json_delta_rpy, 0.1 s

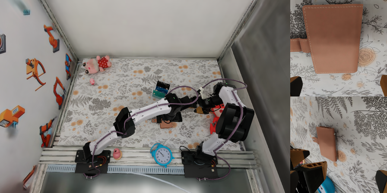R 263 -273 110, -1 70 -72, 0 -72 -70, 92. L 203 -135 67, 0 -1 -100, 7 -100 1, 89. Camera -118 -12 946, 48 2 -87, 2 -100 -1

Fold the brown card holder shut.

{"right": {"grip": 1.00}, "left": {"grip": 0.97}}
